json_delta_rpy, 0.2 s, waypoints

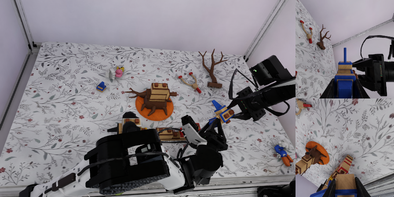R 255 -209 164, 25 29 -93, -81 -46 -36, 31. L 208 -130 166, 88 -47 10, -26 -28 92, 31. Camera -122 206 699, 62 -18 -77, -10 -98 15

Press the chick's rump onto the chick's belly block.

{"right": {"position": {"x": 0.1, "y": 0.0, "z": 0.0}, "grip": 0.19}, "left": {"position": {"x": 0.5, "y": -1.1, "z": -1.2}, "rotation": {"roll": 0.2, "pitch": 0.0, "yaw": 0.0}, "grip": 0.00}}
